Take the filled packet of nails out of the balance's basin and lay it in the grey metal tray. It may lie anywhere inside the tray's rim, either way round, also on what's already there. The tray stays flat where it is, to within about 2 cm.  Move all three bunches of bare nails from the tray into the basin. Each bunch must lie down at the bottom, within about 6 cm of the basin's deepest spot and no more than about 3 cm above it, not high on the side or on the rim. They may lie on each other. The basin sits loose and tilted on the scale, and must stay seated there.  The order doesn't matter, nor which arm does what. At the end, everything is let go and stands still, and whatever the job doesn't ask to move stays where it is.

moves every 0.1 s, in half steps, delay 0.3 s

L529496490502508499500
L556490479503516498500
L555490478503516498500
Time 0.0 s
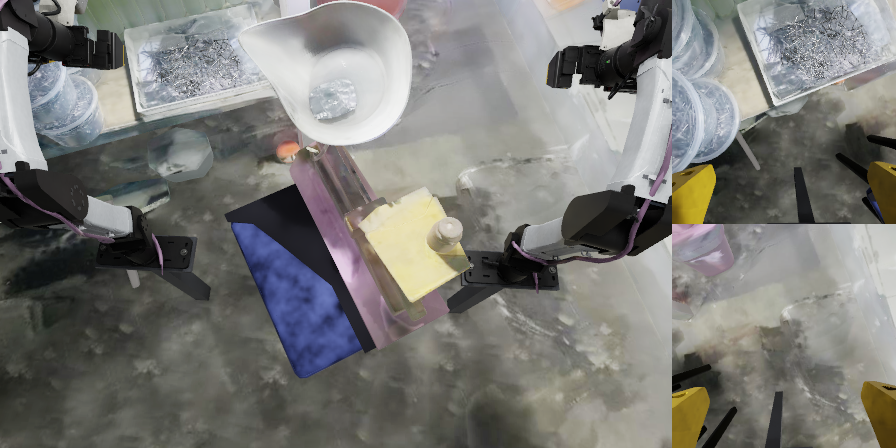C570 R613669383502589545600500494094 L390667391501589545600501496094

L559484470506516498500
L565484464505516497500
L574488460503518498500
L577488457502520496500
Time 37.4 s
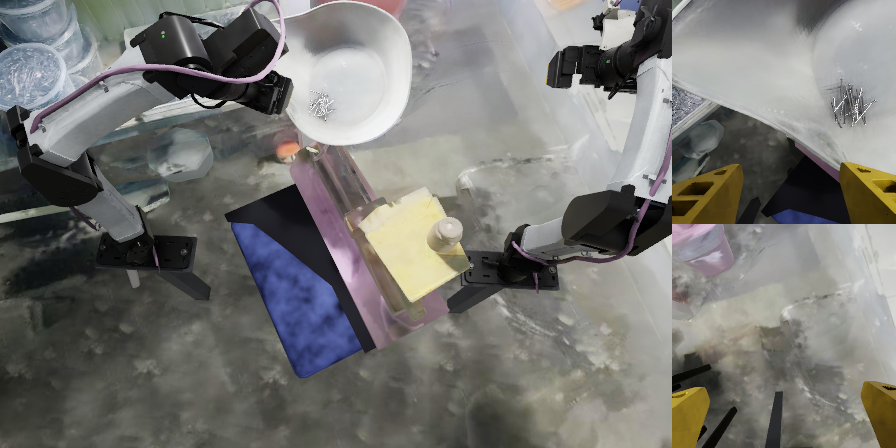C570 R613669383502589545600500494094 L470664375521581555593501463060

L440514521501474494500
L443522526500474493500
L431536534497470495500
L447526526497476495500
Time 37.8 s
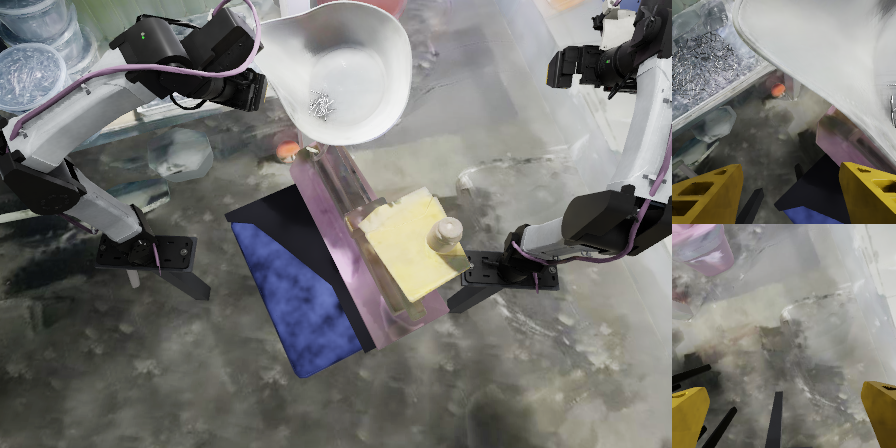C570 R613669383502589545600500494094 L458669378513583555597502475060

L456526525496478493500
L457532526496478493500
L445544532493474493500
L456532525496478493500
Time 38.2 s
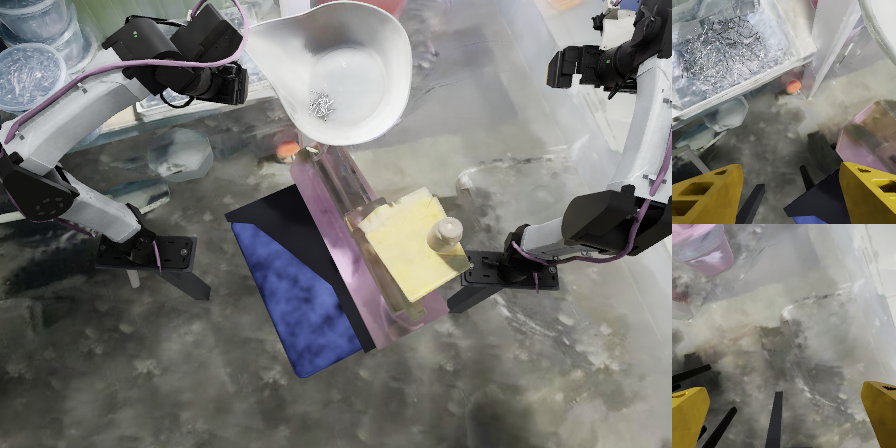C570 R613669383502589545600500494094 L448675383504584554599503489060

L462530526497480492500
L464532532497478492500
L455544540494472492500
L465534531496478493500
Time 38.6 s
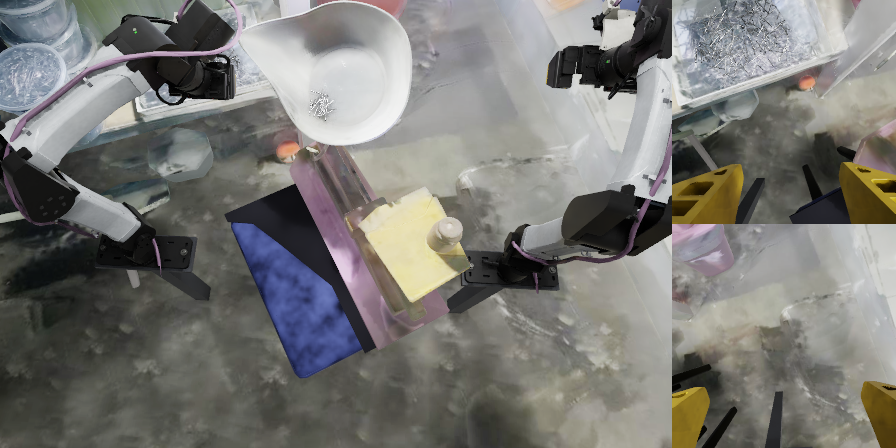C570 R613669383502589545600500494094 L440683389497587550600503501060

L474542537494478494500
L477550544492476496500
L470560556491470494500
L476550543492476496500
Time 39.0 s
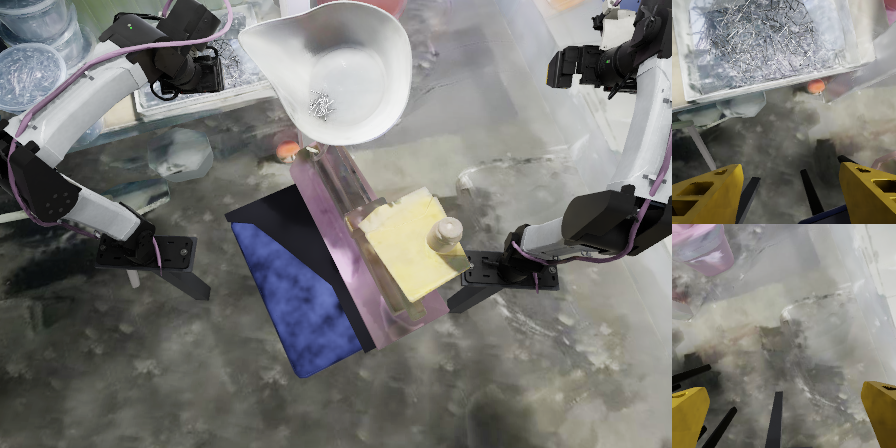C570 R613669383502589545600500494094 L432688394492588548599501514060

L482546546494476494500
L487544552496474493500
L483552564494468494500
L489536556498474494500
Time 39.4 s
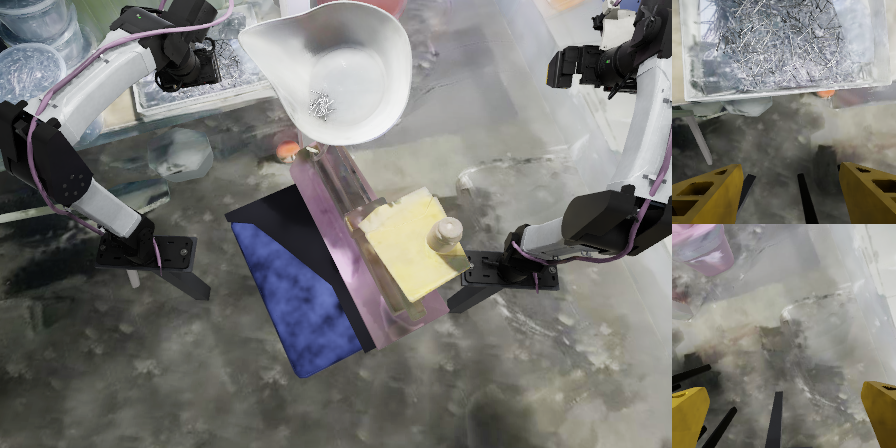C570 R613669383502589545600500494094 L427696402487590542597502526060

L494528559500474493500
L496526563502472492500
L497534577500468493500
L496532558498472494500
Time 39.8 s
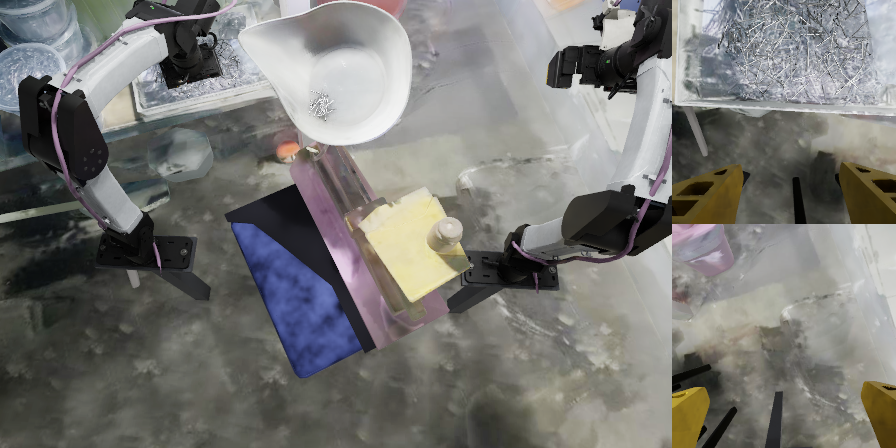C570 R613669383502589545600500494094 L424705411482592536592503538060

L496536555498472494500
L495534557498470494500
L494538569497466492500
L494532548495474496500
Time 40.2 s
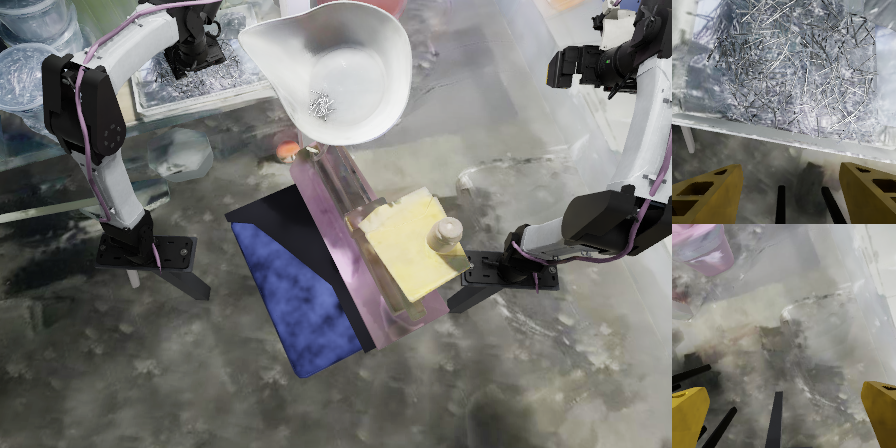C570 R613669383502589545600500494094 L423711421480592533587502550060

L491536540492472496500
L492534534491474497500
L492534542492472496500
L489538534489474498500
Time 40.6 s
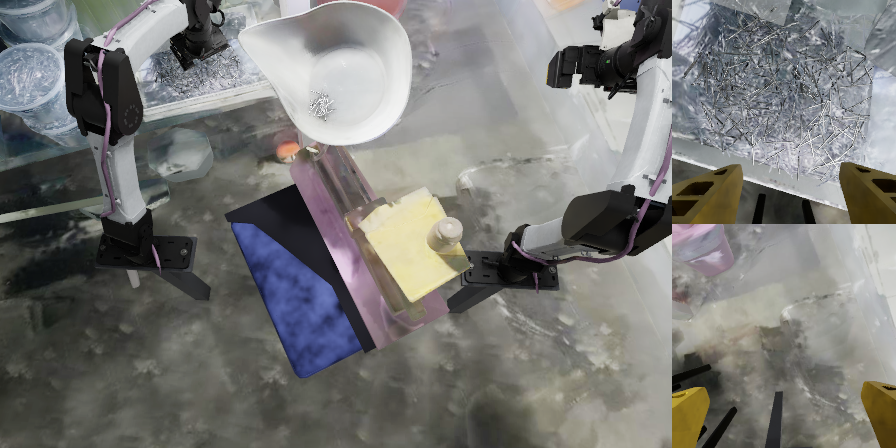C570 R613669383502589545600500494094 L423716433478593530580499560060

L489536519487478499500
L492528513490482499500
L493522504490484499500
L493518500490486499500
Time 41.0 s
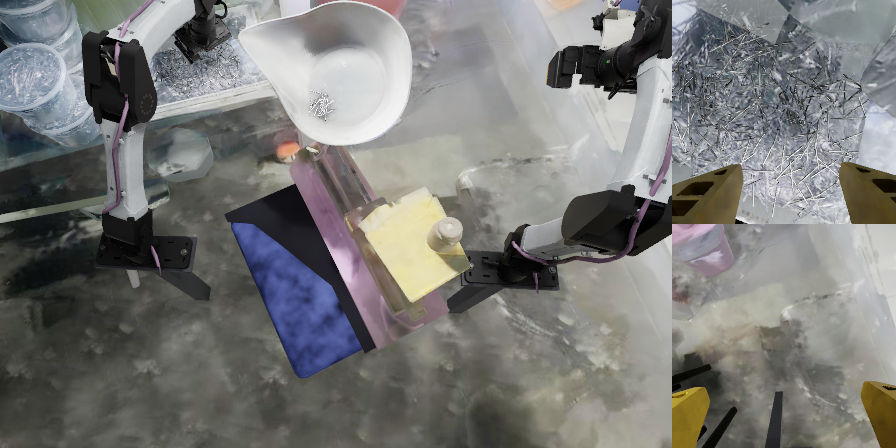C570 R613669383502589545600500494094 L422721442477593527572498569060

L493518497490488499500
L492520496490488499500
L493522497490488499500
L493522500491488501500
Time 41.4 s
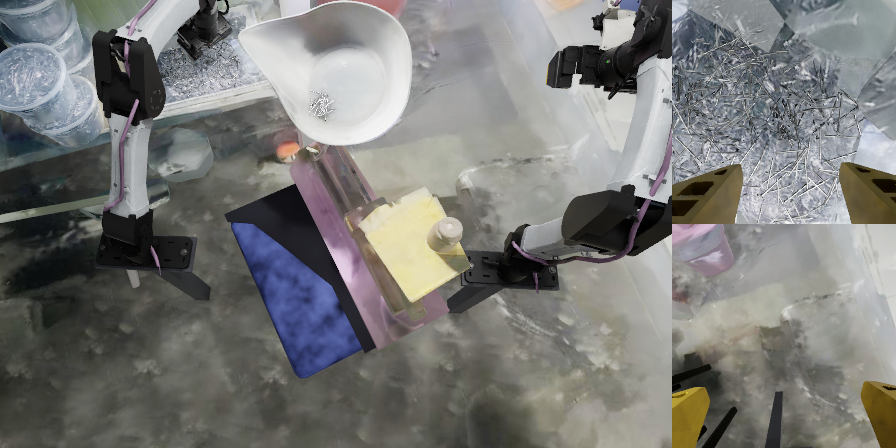C570 R613669383502589545600500494094 L422723446476594526568497573060

L493520497491490501500
L493518490489492502500
L494514487489494502500
L493512486491494501500
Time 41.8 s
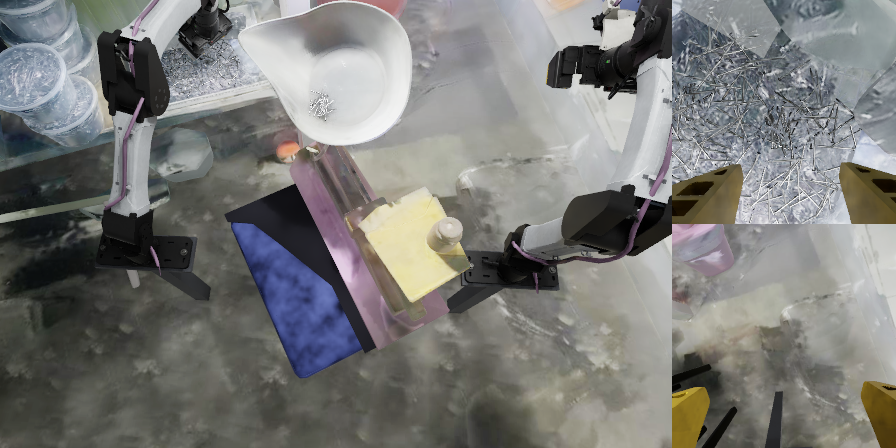C570 R613669383502589545600500494094 L422724448476594525566497575060

L493510486491494501500
L493512486491496501500
L493512486491496501500
L495512486493496500500
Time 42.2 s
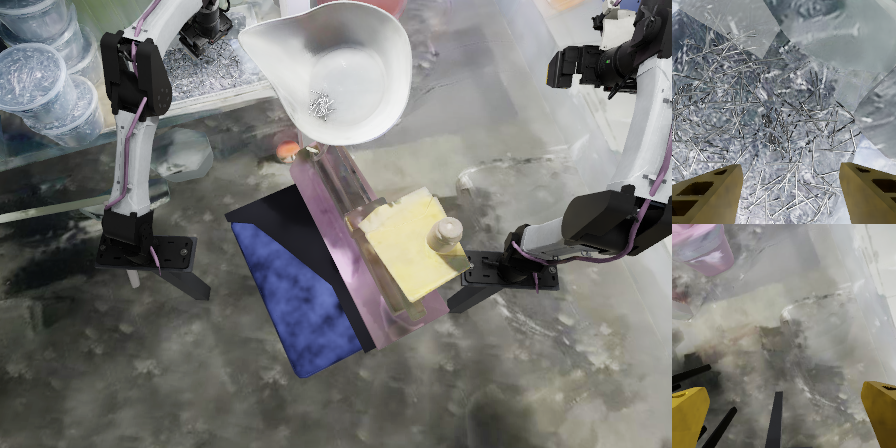C570 R613669383502589545600500494094 L422725448476594524565498576060

L495512486493496500500
L495512486494496502500
L495512486492496503500
L494512484491496501500
L494512484491496501500
L495510486492496503500
L489530488492496503508
L483550490494496502508
L479566490492496503505
L478562493494496502500
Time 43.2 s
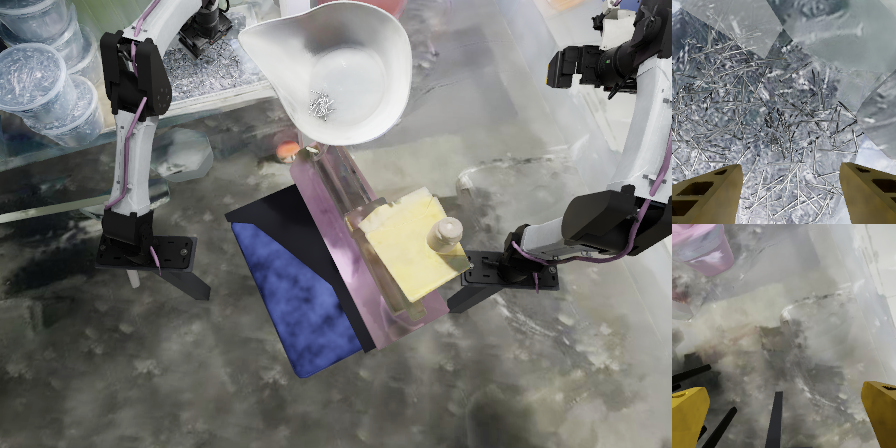C570 R613669383502589545600500494094 L422725448476594523565498576061

L485542503
L494530502
L495530496
L497530495
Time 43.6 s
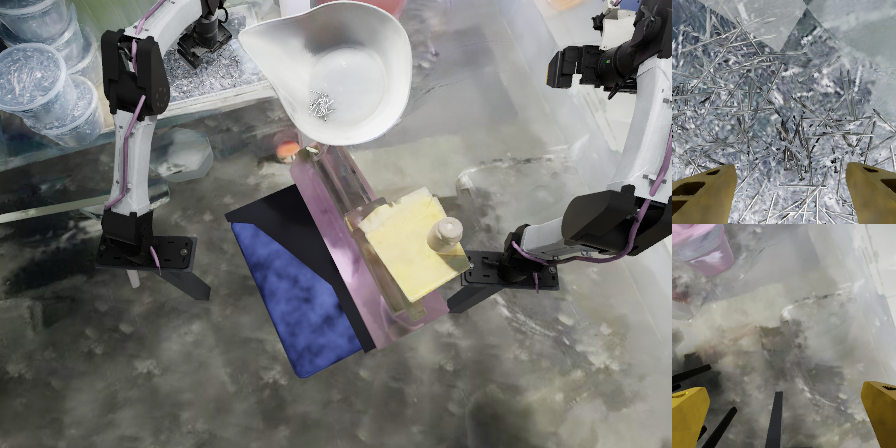C570 R613669383502589545600500494094 L419733447475595520563501577067

L494534492494500502500
L493536490494500502500
L492532488492500503500
L491534487491500501500
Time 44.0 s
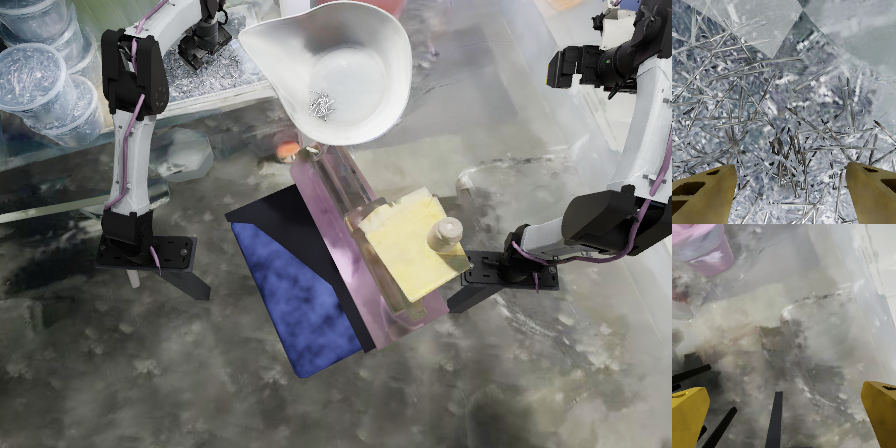C570 R613669383502589545600500494094 L419735448475594522563498578067

L492534488491500501500
L492536488491500501500
L493534486491500501500
L494530484491500501500
